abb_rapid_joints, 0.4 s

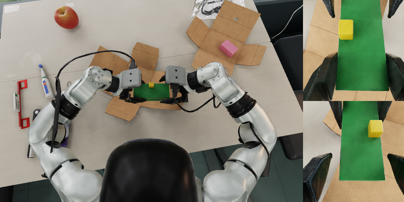R joints -66 -52 40 -2 35 36 65, 289 -33 125, -1 74 -67, 100 1 0, 70. L joints -68 58 -47 -5 -40 37 -58, 289 31 113, 3 -76 -65, -100 -3 -1, 52. Camera 76 3 671, 31 0 -95, 0 -100 0
T_ROB_R: MoveAbsJ [-65.9,-52.0,39.6,-1.8,35.1,35.9,65.1], vmax, fine, tool0;
T_ROB_R: g_MoveTo 70.3;
T_ROB_L: MoveAbsJ [-67.6,58.0,-46.8,-4.6,-39.8,36.6,-57.8], vmax, fine, tool0;
T_ROB_L: g_MoveTo 51.8;

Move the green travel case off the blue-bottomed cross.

T_ROB_R: MoveAbsJ [-65.6,-49.7,41.0,-2.1,34.0,36.5,62.6], vmax, fine, tool0;
T_ROB_R: g_MoveTo 70.1;
T_ROB_L: MoveAbsJ [-67.6,58.0,-46.8,-4.7,-39.8,36.6,-57.8], vmax, fine, tool0;
T_ROB_L: g_MoveTo 40.1;
